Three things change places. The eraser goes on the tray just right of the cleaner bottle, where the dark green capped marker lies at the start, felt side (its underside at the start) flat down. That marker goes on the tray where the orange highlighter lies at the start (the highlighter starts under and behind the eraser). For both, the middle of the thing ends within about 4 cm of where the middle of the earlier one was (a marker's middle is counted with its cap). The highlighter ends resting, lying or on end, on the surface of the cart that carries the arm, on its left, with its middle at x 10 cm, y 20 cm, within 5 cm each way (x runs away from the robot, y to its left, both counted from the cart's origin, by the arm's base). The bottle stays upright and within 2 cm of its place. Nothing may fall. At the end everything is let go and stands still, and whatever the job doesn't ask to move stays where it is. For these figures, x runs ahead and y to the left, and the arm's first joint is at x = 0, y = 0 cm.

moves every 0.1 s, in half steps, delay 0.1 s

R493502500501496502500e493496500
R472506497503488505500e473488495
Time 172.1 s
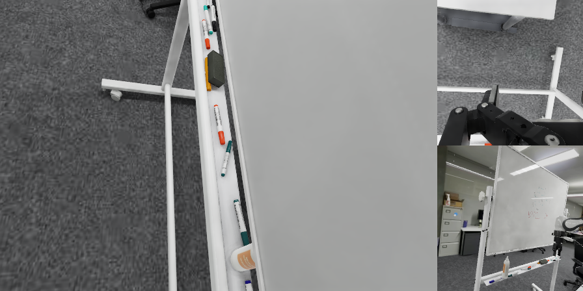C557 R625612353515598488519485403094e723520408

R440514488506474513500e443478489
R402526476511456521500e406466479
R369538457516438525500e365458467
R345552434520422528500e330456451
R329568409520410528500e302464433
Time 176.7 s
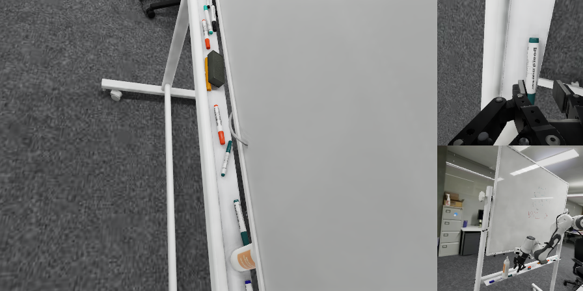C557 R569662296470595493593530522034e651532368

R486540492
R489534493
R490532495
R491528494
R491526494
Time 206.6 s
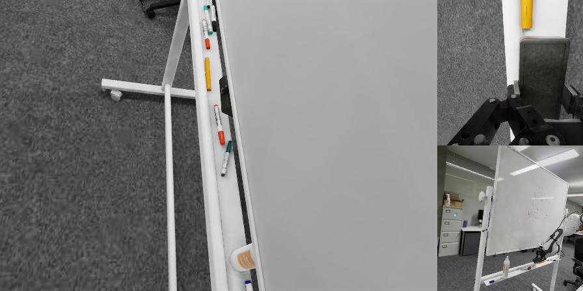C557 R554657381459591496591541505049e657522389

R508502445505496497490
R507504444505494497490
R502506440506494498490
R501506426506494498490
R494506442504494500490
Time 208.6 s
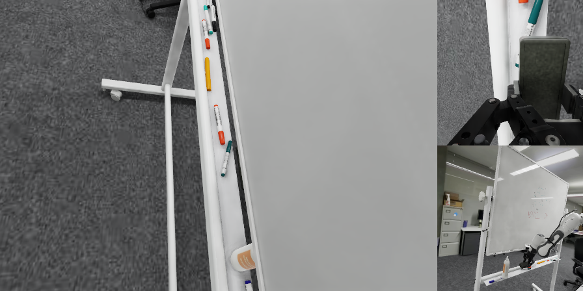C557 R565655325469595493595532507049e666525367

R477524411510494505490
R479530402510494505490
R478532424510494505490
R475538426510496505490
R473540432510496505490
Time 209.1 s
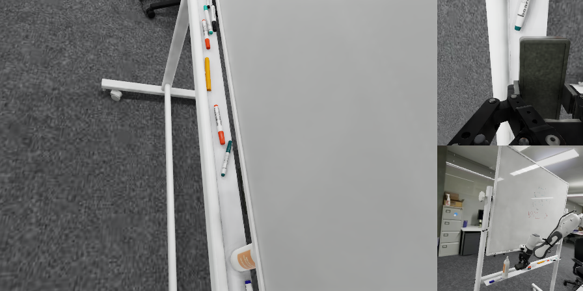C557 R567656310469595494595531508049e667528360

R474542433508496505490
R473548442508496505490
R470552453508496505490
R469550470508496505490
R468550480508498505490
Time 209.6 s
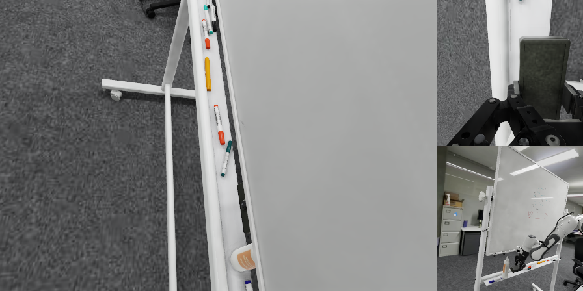C557 R567659300469595495595531509049e666533354

R467548485505498504490
R471544488
R472544489
R470544490
R470544490502496503490
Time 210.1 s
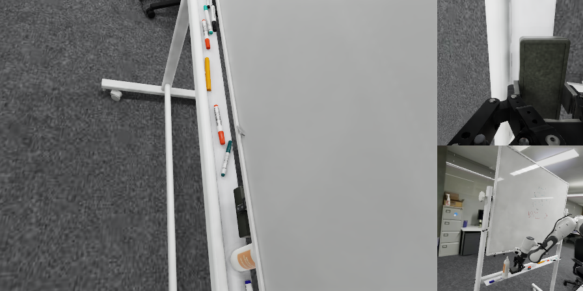C557 R565662299469595496595531509049e665536351

R470544490502496503490
R471544492503496505490
R471542492503494505490
R473538491503494505490
R473536491503494505490
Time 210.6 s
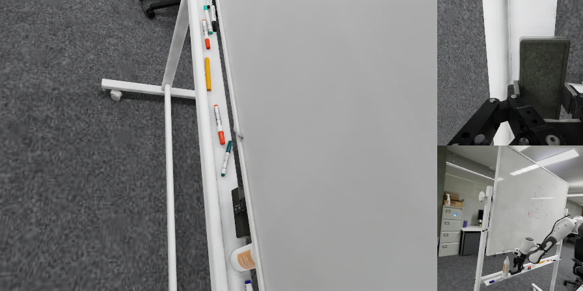C557 R565665299469595497595531508049e664537350

R473532491503494505490
R473532491503494505490
R474530493503494505490
R474532493503494505490
R475532494502494503490
R475532494502494503490
R475532494503494505490
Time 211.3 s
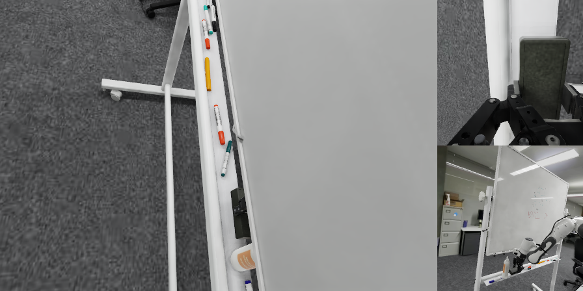C557 R564665299469595497595531508049e664537350

R477530493503494505490
R477530493503494505490
R477530493503494505490
R477530493503494505490
R477530493503494505490
R477530493503494505490
R479530492503494505490
R483526496502494503490
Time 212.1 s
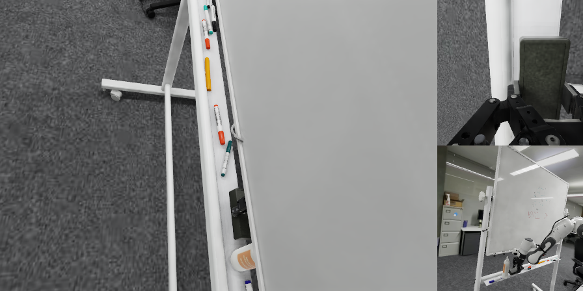C557 R563666298469595497594532509049e663538349

R489516498
R494506499
hold
hold
hold
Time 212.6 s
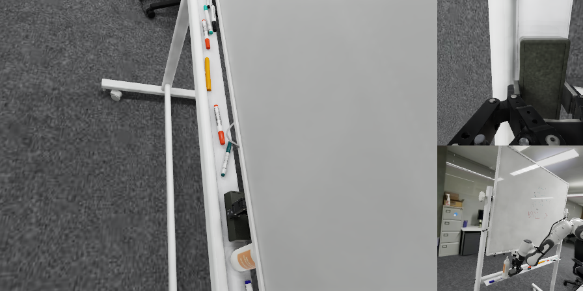C557 R561669298467594497594533510049e662541347

hold
hold
hold
hold
hold
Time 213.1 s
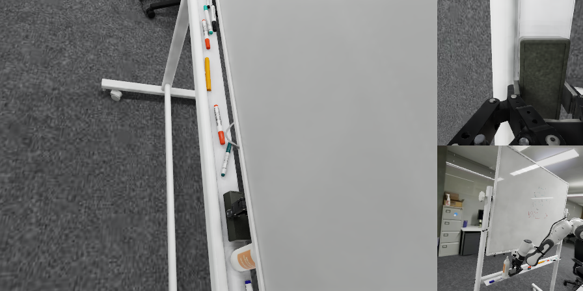C557 R561669298467594497594533511049e661541347

R503498501500500500528
R503498501500500500528
R502498503500500500528
R502498503500500500520
R502498503500500500506
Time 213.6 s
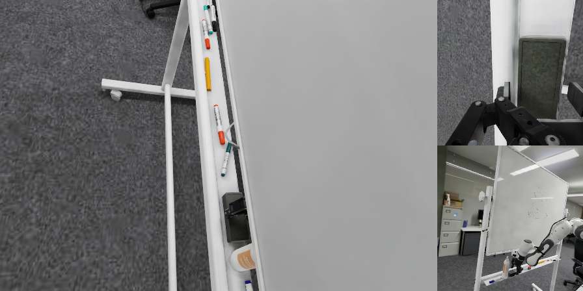C557 R561669298467594497594533511073e662541347

R504498502
R504498502
R504498502
R504498502
R504498502
R504498502
R504498502
R512474504
R520448506
R527420535
R534398566
R532416596
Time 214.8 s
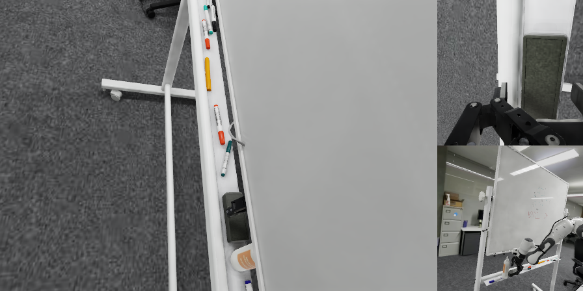C557 R561663298466594496593535511076e663538349

R528440612503502493500
R521466617503502493500
R516482589
R507490583503498498460
R499490581501498502460
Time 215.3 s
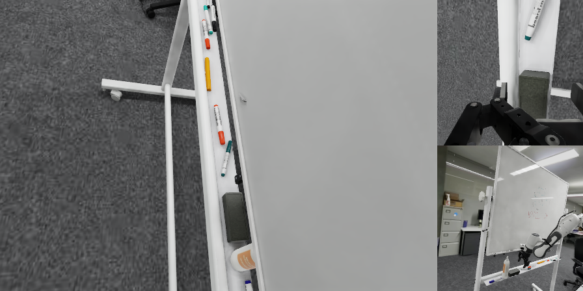C557 R563654315468595496594533509075e667528361

R492490592502498503460
R494490577502498503465
R494490580501498502482
R494490580499498503487
R490492589
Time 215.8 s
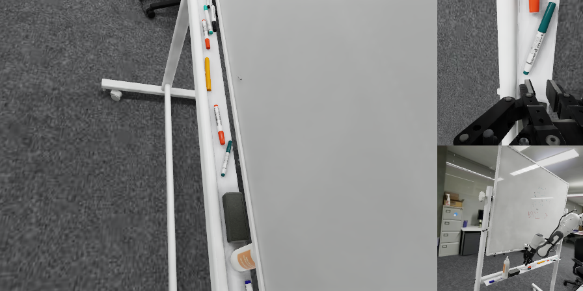C557 R562655330467594498594534509022e665525366

R491492572
R492492574498498504500
R492492574
R492494581498498504500
R496492564
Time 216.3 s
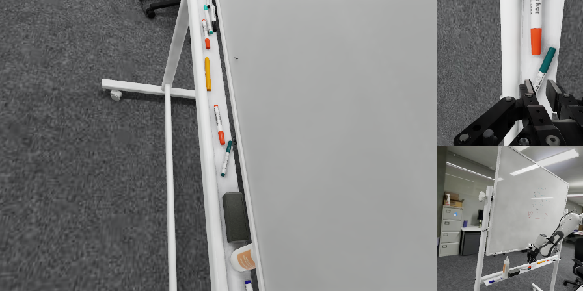C557 R559656346464593498593536510022e663524372

R495492567498500504500
R493492568496500505500
R491494579496500505500
R495494563
R492494566
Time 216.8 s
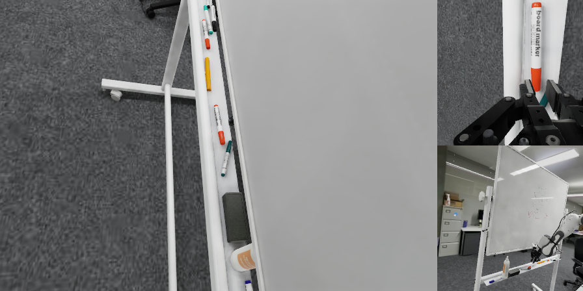C557 R556657361462592499592538510022e660523377

R492492569495500503500
R488494578495500503500
R491492565
R492494569497502502500
R490494570496502505500
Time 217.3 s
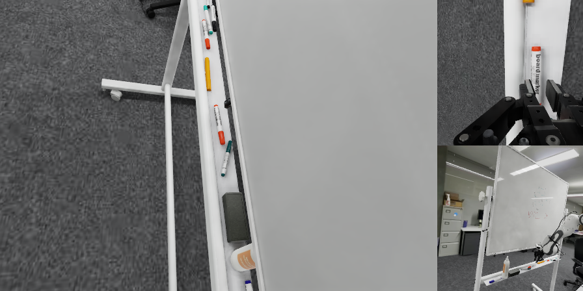C557 R554658375461592498592539509022e657523384

R490496577496500505500
R492496562
R489498569
R487500570
R484502572497502502500
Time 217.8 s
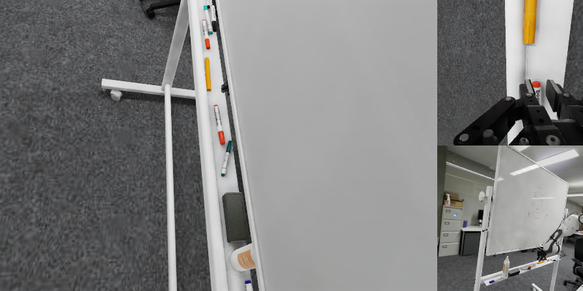C557 R552659389459591498591541509022e654523392

R477508580
R472512579
R469518571
R471520544
R471524533
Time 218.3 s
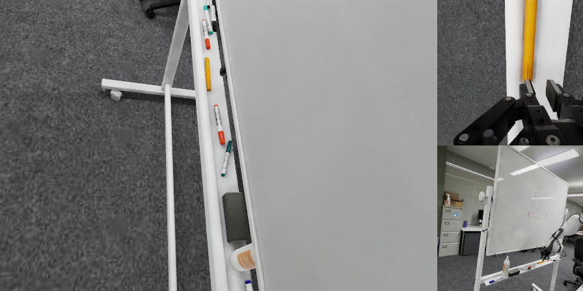C557 R550659405458591498590542509022e652523401

R472526523
R473524522
R473524522
R475522520
R475520516
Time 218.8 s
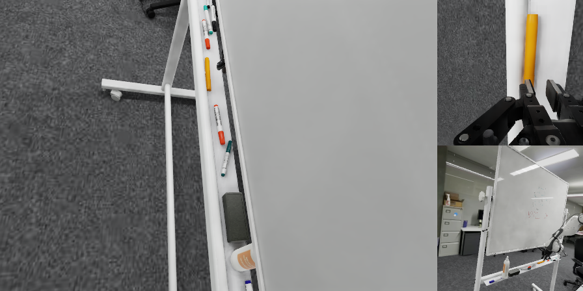C557 R549661411458591498590542509022e650524405

R475520513
R477520512
R477520512
R478518509
R480516506
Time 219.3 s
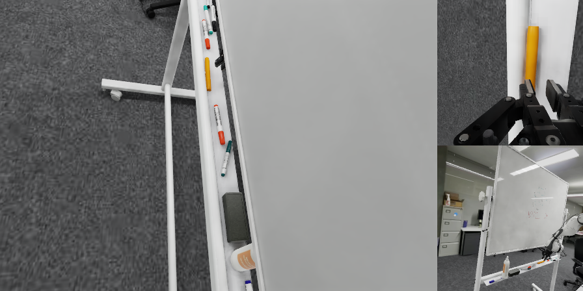C557 R548662415458591498590542509022e649525407

R481516500
R483514496
R484514493
R484514493
R485514495
R483514496
R483514496
R483514496
R483514496
R485514495
R486514497
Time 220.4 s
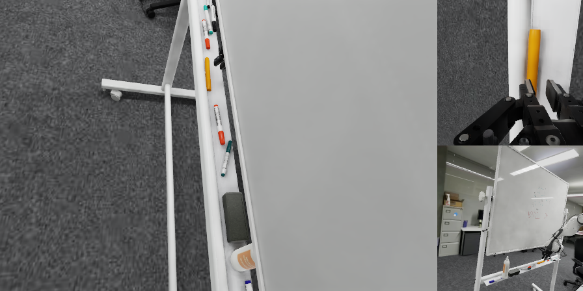C557 R547662415457590498590543509022e648526408

R491512496
R494508499
R496504498
R496502498
R496502498
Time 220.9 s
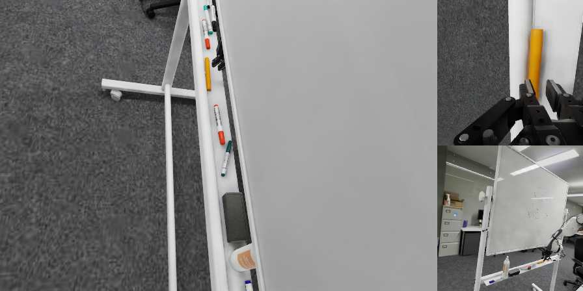C557 R545663415458591497590542508022e646527409

R496502498
R498502497
R499502498
R499504498
hold
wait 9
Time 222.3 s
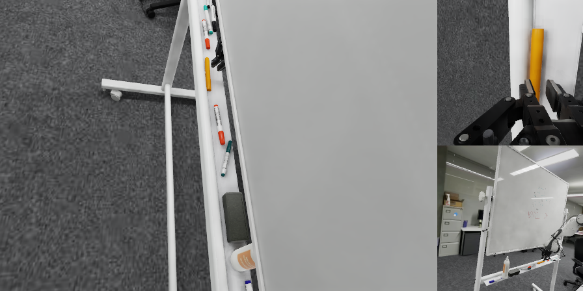C557 R545664415458591497590542507022e646527410

R498508511
R493518523
R491526534500502500500
R488530538
R487526532
R486524519
R485520507
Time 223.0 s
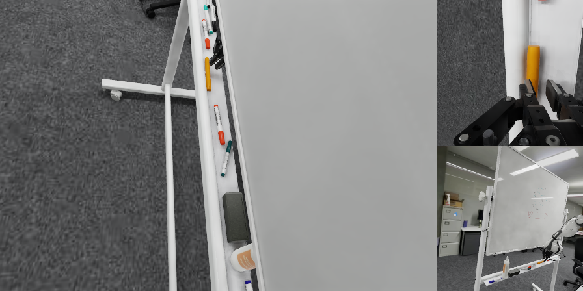C557 R544668421459591496591541506022e643529413

R486518500
R487516499
R488514500
R489512502505500504500
R489512502505500504500
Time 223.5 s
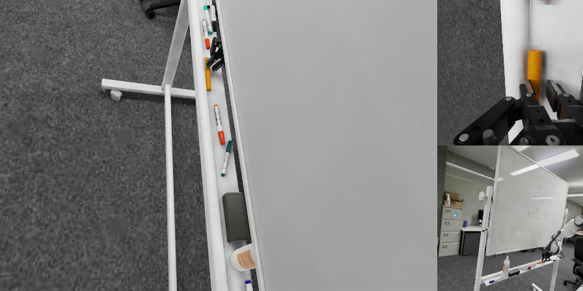C557 R543671421459591496591541505022e640532415

R489510502505500504500
R491508501505500504500
R491506501505500504500
R493504500505500504500
R494502499505500504500
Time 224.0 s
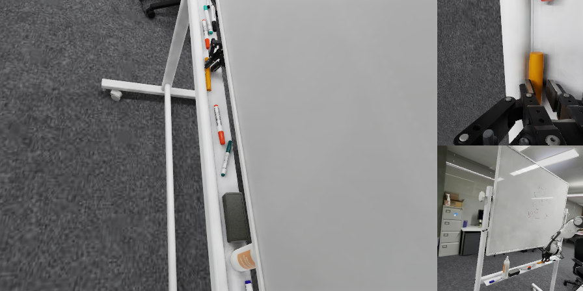C557 R542672421459591496591541505022e639533415

R494502499
R496502498
R496502498
R496502498
hold
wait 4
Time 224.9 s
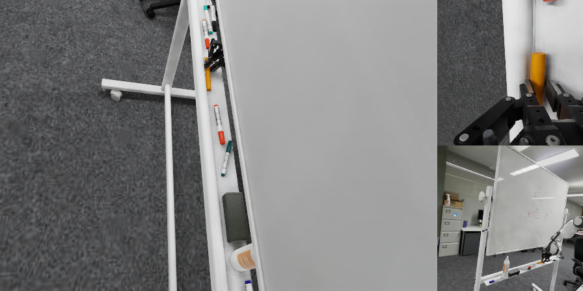C557 R542673421458591497590542506022e639533415

hold
hold
hold
hold
R499502498499500498478
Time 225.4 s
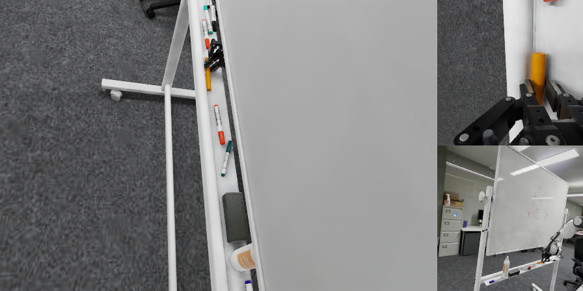C557 R542673421457590498590543506022e638534415

R499502498499500498478
R499502498499500498479
R500502500499500498484
R500500500499500498484
R500500500499500498484
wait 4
R503494501
R506486501
R514470500
R523452502
R547428499
R572402495
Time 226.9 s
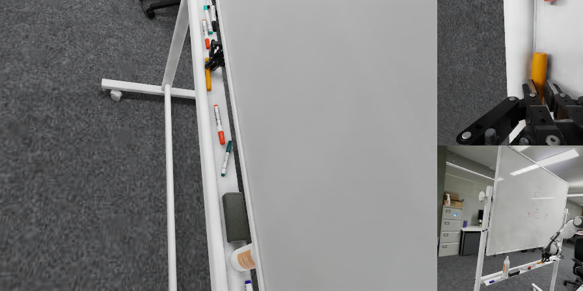C557 R542672421457590498590543507016e639533414

R572412495
R567432498
R554456504498502494490
R543474504497502495490
R533484503497504495490
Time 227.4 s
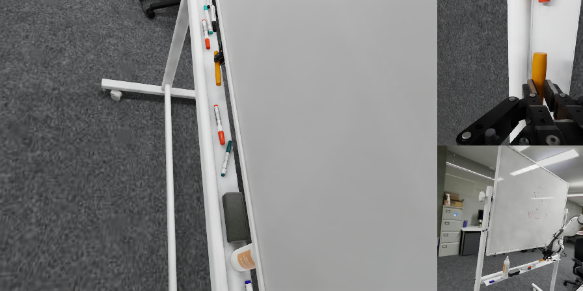C557 R547662420456590498589544508016e648526412

R528486503497504495490
R527484505497504495490
R524484504497504495490
R524484504497504495490
R524484504497504495490
R524482504497504495490
R524482504497502495490
R521482503
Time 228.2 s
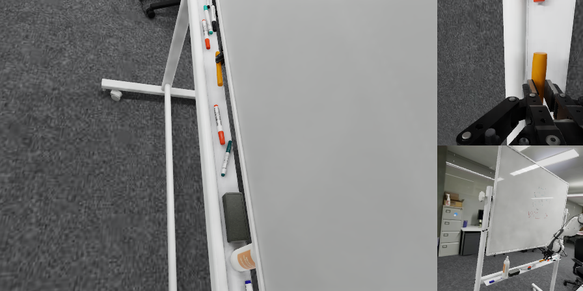C557 R548662420457590498590543508016e648526412

R520482502
R520484502
R521484503
R521484503
R518484503
R518482503
R518482503
R518482503
R518482503
R518484503
R517484504
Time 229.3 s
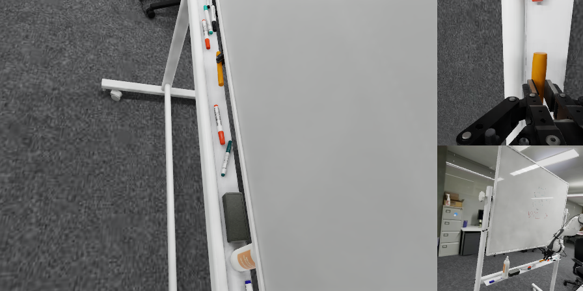C557 R549662420458591498590542508016e649525411

R515488505
R510492505
R508496505
R507498503
R505498504
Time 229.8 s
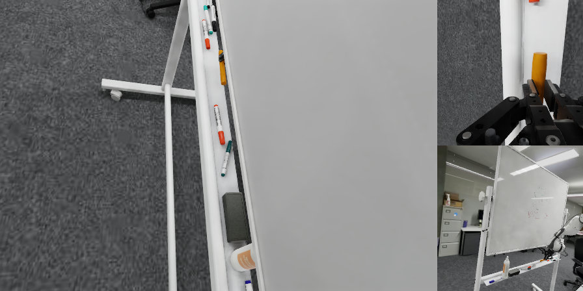C557 R550661420458591498590542508016e651524410

R505498504
R504498502
R504498502
R504498502
R504498502
R504498502
R504496502
R504496502
R503496501
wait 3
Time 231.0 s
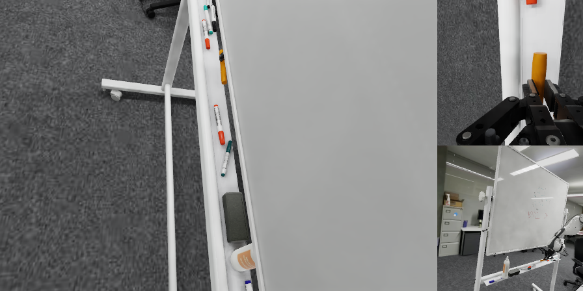C557 R550660421458591498591542507016e652524410

R503500486e502498499
R508502452498492497490e504496488
R519506403497480492490e509492473
R536508347496466486490e516488454
R561508296498454482490e525484439
R592508260499444477490e538478426
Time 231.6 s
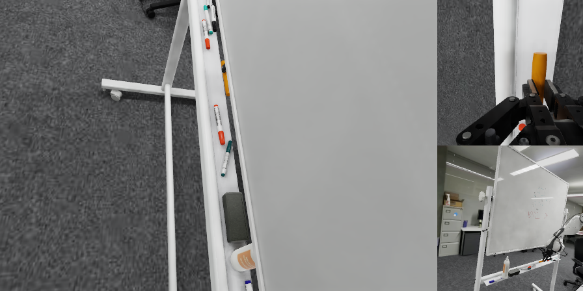C557 R554662407464593491592537514016e653523407

R632510244503438472490e553476419
R605504322504454481490e544480442
R631504332509450480490e555480444
R665508342513444475490e565480449
R712512333520432468490e578480448
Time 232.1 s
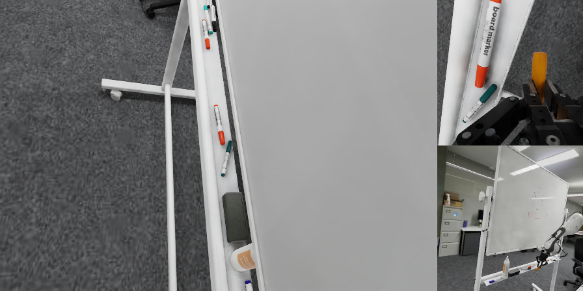C557 R576664364485597481587522544016e660519394

R662504379518450479490e562484463
R679500397520446483490e575482472
R697498426524440482490e582482484
R727500447532432480490e589484491
R736496469536430482490e595484501
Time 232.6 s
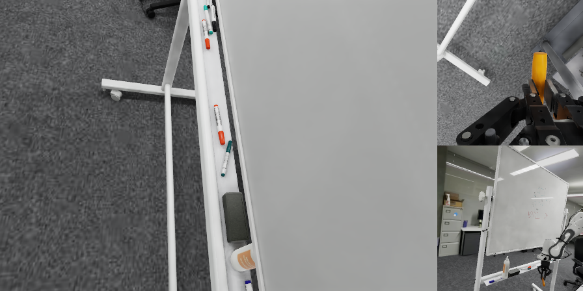C557 R615667340510599492567499574016e673517387

R724490496539432490490e597486515
R696486523537436495490e590488526
R662484542536440501490e577490536
R625482551531446504490e563492540
R588484549523456507490e547494541
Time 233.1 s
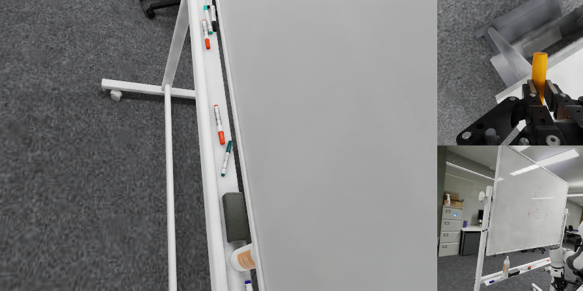C557 R657667341518595524532471590016e688514389

R555486539516464507490e534496535
R528488525509474506490e520498528
R505490508503482505490e511498517
R492492498500488504490
R487494491498492504490
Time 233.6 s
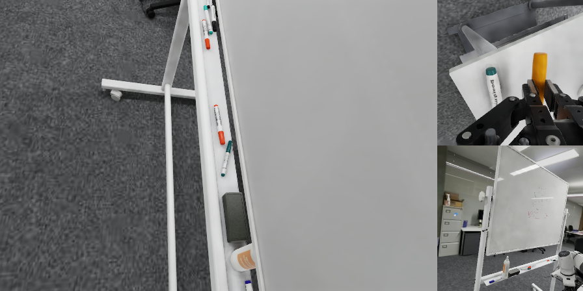C557 R669665349513592536517462591016e694514394

R486494490498492504490
R488496489498492504490
R488496489498492504490
R488496489498492504490
R488496489498492504490
R488496489498492504490
R490496488498494504490
R493496485497496502490
